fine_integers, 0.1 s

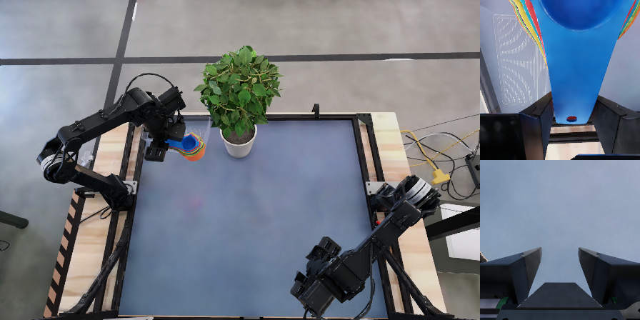R -214 -155 107, 22 25 -94, 81 -59 3, 46. L 164 287 165, 4 -3 -100, -99 11 -5, 32. Camera -292 27 1025, 42 1 -91, 1 -100 -1
-21442,-15477,10674,-26501,-13626,-4691,4639,16424,28658,16486,-20879,23313,-828,3187

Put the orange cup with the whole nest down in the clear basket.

-21439,-15489,10659,-26522,-13630,-4684,4644,21920,30308,16568,-20674,23468,-443,0
